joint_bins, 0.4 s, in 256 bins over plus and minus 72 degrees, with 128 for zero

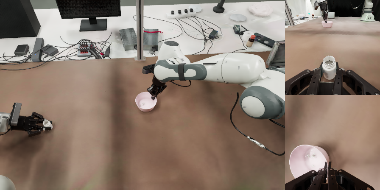R joints 29 57 8 -67 8 124 -2, 598 -49 40, -13 21 -97, 50 -83 -24, 4. L joints 33 36 -9 -124 -60 111 159, 464 518 23, 9 -90 -42, -100 -9 0, 34. Camera -123 69 954, 63 -5 -78, -7 -100 0

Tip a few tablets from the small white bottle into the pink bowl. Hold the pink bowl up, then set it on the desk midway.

128 128 128 127 128 128 128 86 128 128 128 128 128 128 128 174
